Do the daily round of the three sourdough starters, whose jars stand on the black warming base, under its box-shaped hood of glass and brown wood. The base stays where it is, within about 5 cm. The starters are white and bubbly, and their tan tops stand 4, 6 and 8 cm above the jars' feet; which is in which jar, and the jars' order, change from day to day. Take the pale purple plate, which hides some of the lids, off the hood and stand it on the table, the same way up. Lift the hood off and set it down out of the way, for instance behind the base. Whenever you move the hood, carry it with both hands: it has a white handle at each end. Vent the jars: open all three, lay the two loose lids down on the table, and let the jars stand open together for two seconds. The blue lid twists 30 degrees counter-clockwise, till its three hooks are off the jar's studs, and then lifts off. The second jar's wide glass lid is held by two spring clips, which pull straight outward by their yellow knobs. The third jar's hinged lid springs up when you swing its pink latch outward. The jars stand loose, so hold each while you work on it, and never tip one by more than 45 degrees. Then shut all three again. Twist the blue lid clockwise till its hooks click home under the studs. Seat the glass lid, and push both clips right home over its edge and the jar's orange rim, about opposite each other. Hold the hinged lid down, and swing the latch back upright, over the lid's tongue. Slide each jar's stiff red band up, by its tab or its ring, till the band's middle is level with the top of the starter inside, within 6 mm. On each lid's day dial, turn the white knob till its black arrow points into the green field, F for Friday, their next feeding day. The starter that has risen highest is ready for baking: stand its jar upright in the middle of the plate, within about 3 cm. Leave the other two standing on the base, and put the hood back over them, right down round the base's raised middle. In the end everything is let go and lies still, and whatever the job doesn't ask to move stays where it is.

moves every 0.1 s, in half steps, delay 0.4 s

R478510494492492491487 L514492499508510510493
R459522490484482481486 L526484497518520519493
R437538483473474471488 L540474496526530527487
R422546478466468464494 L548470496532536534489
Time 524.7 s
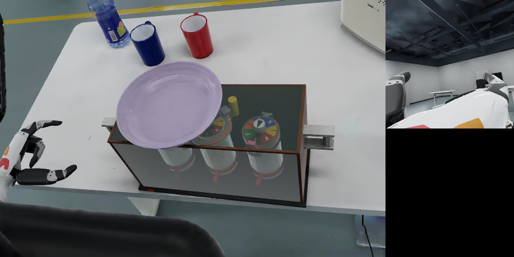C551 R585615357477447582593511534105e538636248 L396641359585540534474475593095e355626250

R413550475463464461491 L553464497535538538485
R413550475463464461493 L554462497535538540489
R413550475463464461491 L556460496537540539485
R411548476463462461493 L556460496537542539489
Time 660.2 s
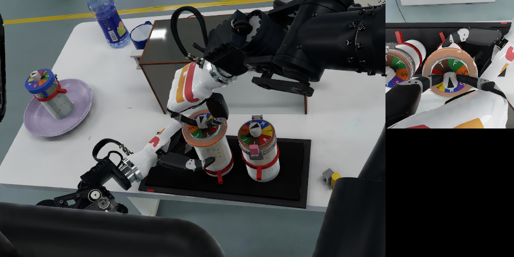C551 R469642360499600500406499534018e534562307 L467661361595524480520500598065e366635304

R501504496500556498490
R501504496500542498490
R501504496500530498490
R503504497498516498490 L500500500500500500535
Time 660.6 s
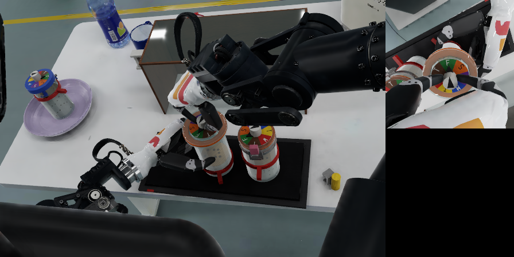C551 R469642360499600500431499572018e536562307 L467661361595524480520500598065e366635304

R503504497 L500500500500500500535
R503504497 L500500500500500500523
R503504495 L500496502502500500506
R503504495
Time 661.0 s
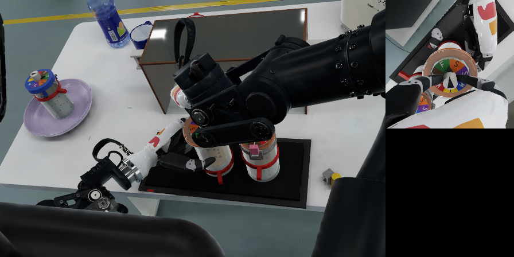C551 R469642360500600501450499586018e533563308 L467661361595525480520500598067e366635304

R502504498
R502504498
R502502498
R502502498
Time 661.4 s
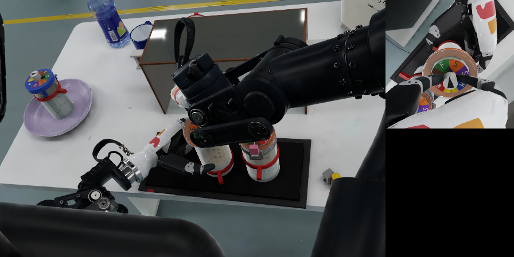C551 R469642360500600500450499587018e533562308 L467661361595525480520500598088e365633306

R502504498
R502504498
R502502498 L500506500505508515500
R502502498 L500510500510516529500
R502504498e484474499 L497510505515526542500
R502504498e479468498 L497512505519530553500
R503502497 L498516511517526543500
R503502497 L502524508512524528500
R502504498 L501536504507518515500
Re481478498 L501536504503512503500
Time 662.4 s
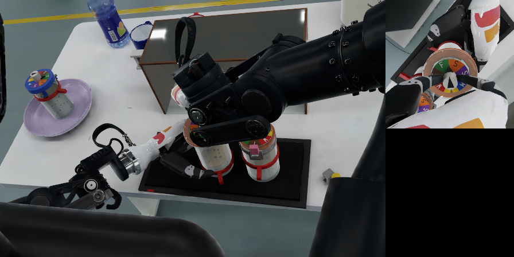C551 R469642360499600500450500587019e531561308 L467666360578554469537500593088e364629312

Re481478498 L502522500498506500460
L502508500498500500460
L503500497500500500460
L503500497500500500460
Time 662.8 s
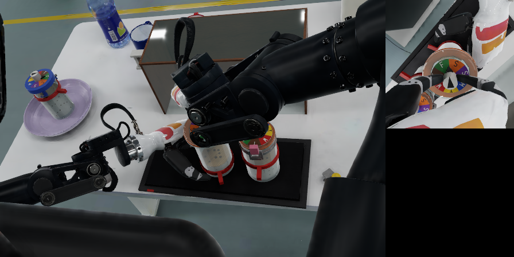C551 R469642360499600500450499587019e530558308 L467672361566565463549500587088e366624319

L503500497500500498460
L503500497500500498460
L503500497
L503500497
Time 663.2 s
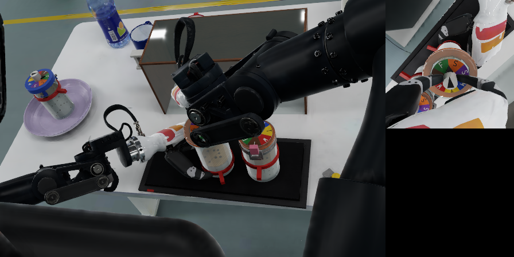C551 R469642360500600500450500587019e528556308 L466673362566565463549500587070e366625319

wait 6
R502502498500488500490 L503486497
R502504498500476500490 L505474495
R502504498500470498490 L505464497
R502504500500470498490 L506462499
R502504500498470500490 L506474499
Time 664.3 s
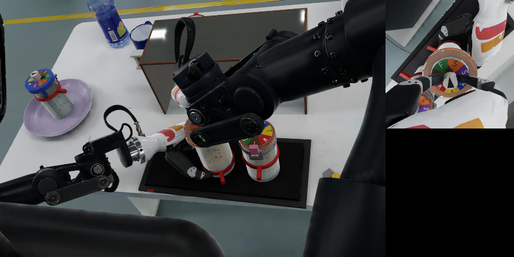C551 R469642360500600501447499585019e529556308 L467673361566565463549500587070e366624319

R502504500498468500490 L506484499
R504504499498474500490 L505490497
R504504499500480500490 L505490497
R502504500500488500490 L506490499
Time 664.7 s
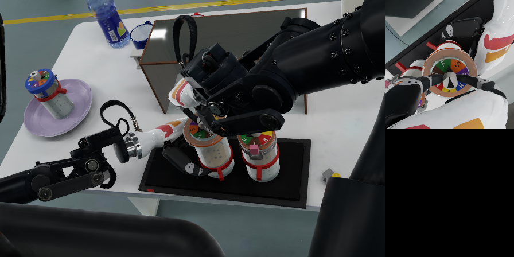C551 R469642360500600501429500570019e531556306 L466668361566565463548501588070e365623320

R502504500 L506490499
R502504500 L506492499
R502504500 L506492499
R502504500 L506492499
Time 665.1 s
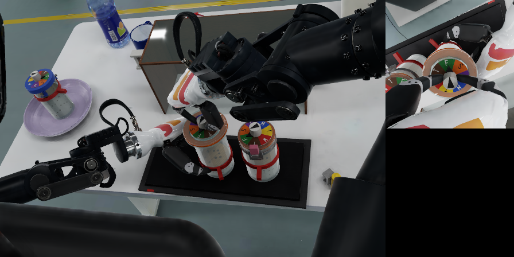C551 R469642359500600500419500559019e533556306 L466668361566565463548501587070e365623320

R502504500 L506492499
R502504500 L506492499
R502504500 L506492499
R502504500 L502496500500500500530
R502504500 L498502502500500500530
R502504500 L498502502500500500518
R502504500 L495508505500498502505
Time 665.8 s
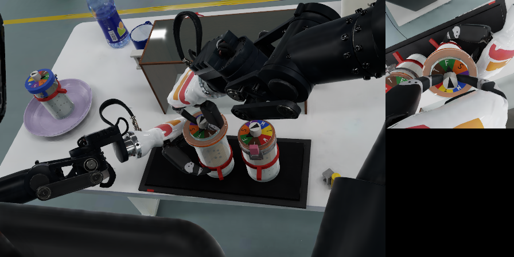C551 R469642359499600500419500559019e533556306 L466668361566565463548501587070e365623320

R502504500 L486500509497496497500
R502504500 L474494514494494491500
R502504500500500498523 L478492511486488474500
R502504500500500498523 L488488502479484459500
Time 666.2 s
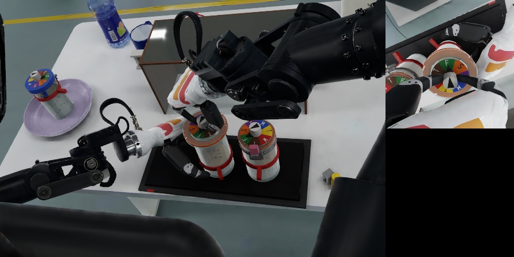C551 R469642360499600500419499558019e533556306 L467667361566565463549500587088e364623319

R502504500500500498512 L492496493475484460500
R498500500500500500506 L496498493476486462500
R498478500500500502505 L508504488484490475500
R500454500 L519512484492496490500
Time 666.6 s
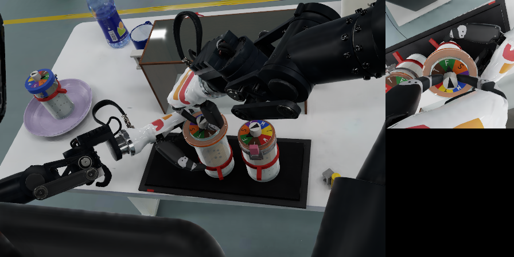C551 R469643359500600500419501559027e533556306 L465661363580546462544497590088e363625316

R520450496500502502500 L514508489495498497460
R539460492498504502500 L503510495498498502460
R574472480495508505500 L498510498498500502460
R597478473494512509500 L496510499498500502460
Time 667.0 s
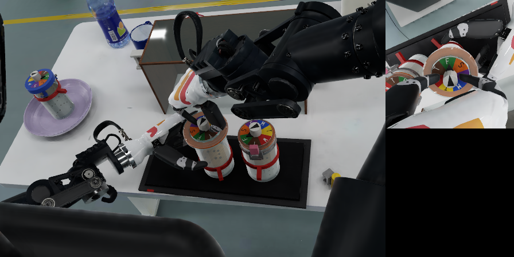C551 R469639359500600499419501559029e534555304 L468660361590525464538499593088e364630310

R607496473492516512500 L496510499498500502460
R607512473490516512500 L496510499498500502460
R604534472488518513500e564538444 L496510499
R599546473488518513500e557546449 L496508499
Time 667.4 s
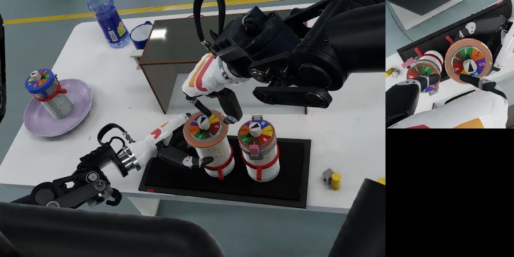C551 R483633355496600495422500563029e543552296 L468659361590524464537499593065e366631310

R596556471486518513500 L494518501
R595558474488516513500 L492526502
R597562473490514508500 L492524502
R597562473491512508500 L491524504497496507490
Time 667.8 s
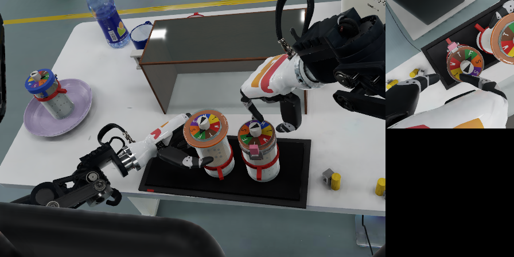C551 R504639348486598488429499571029e555557284 L468659361590524464537499593065e366631310

R595562474493510506496 L490524502497496507490
R597564473495510503500 L490524502497498507490
R587558475497506503500e512546491 L490522502497498507490
R577552478497506503500e511548494 L490522502497498507490
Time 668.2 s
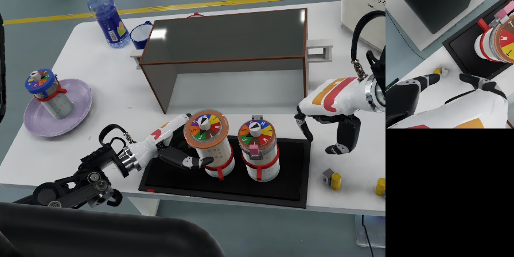C551 R523651343477596482436499577029e561565279 L468659360590522463538497592065e366632310

R554536484497506503500 L490524502497498507490
R537526490 L490524502497498507490
R516510499 L490522502497498507490
R504502501 L490522502497498507490
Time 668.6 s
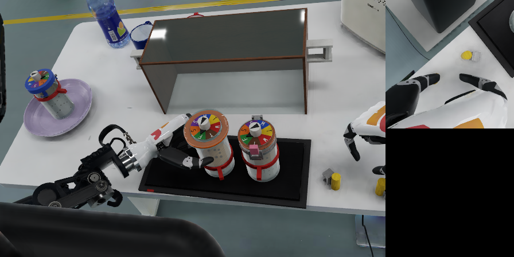C551 R541663338474594480440500580029e564572277 L468659360591522464538497593065e366632310

R500498502 L490524502497498507490
L490524502497498507490
L490522502497498507490
L490522502497498507490
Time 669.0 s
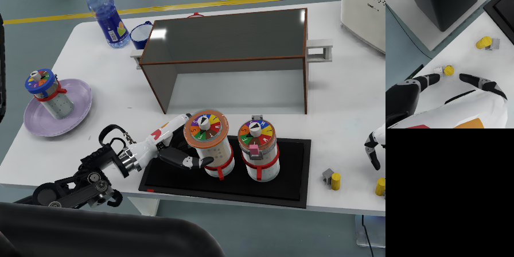C551 R545667336473594480441501581029e565576276 L468659360591522464538497593065e366632310

L490524502497498507490
L490524502497498507490
L490522502497498507490
L490522502497498507490
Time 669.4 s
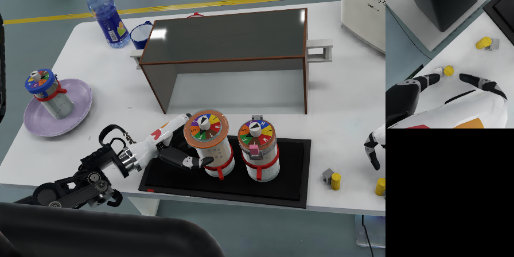C551 R545666336473594480441500581029e565577276 L468659360591522464538497593065e366632310

R497514495500502500500 L490524502497498507490
R494530489500504500500 L490524502497498507490
R489534488 L490522502497498507490
R486534491 L490522502497498507490
R491520496500500502472 L490524502497498507490
R495508497500500502472 L490524502497498507490
R500502498500502500491 L490522502497498507490
R500502500500502500491 L490522502497498507490
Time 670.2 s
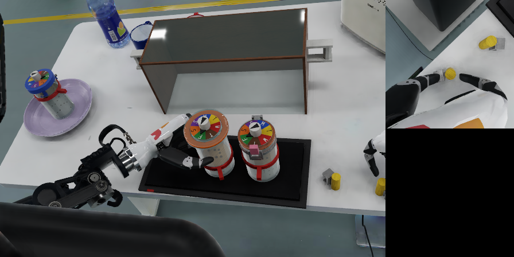C551 R544672335473594481443500582029e565579276 L468659360591522464538497593065e366632310

R500502500500500500491 L490524502497498507490
L490524502497498507490
L490522502497498507490
L490522502497498507490
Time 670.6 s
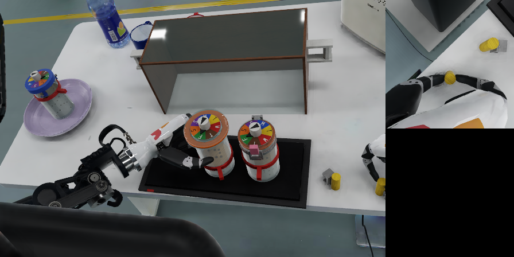C551 R544673335472594481443500582015e565580276 L468659360591522464538497593065e366632310

L490522502497498507490
L490522502497498507490
L490524502497498507490
L490522502497498507490
L490522502497498507490
R494478501 L490524502497498507490
R492454502 L490522502497498507490
R466434524500504500491 L490522502497498507490
R441428539500510500491 L490524502497498507490
R417418550502510502491 L490522502497498507490
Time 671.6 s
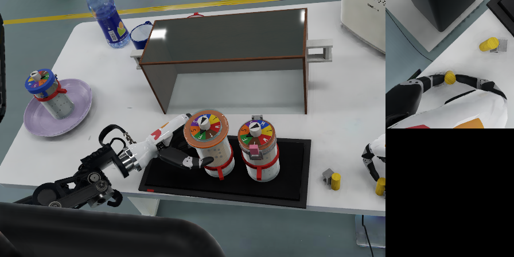C551 R543672334472594480443500582015e565578276 L468659360591522464538497593065e366632310

R413412553504510501491 L492522502497498507490
R409410554504508501491 L490522502497498507490
R411412554502510500491 L490522502497498507490
R407414554502510500491e485486528 L490522502497498507490
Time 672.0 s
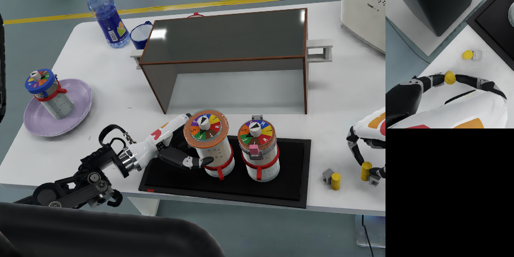C551 R533659341471594481449502586015e565571274 L468659360591522464538497593065e366632310

R407414554502508500491e483490536 L490522502497498507490
R409416554502510502491 L490522502497498507490
R410416558502512502491 L490522502497498507490
R402426558502512500491 L490522502497498507490
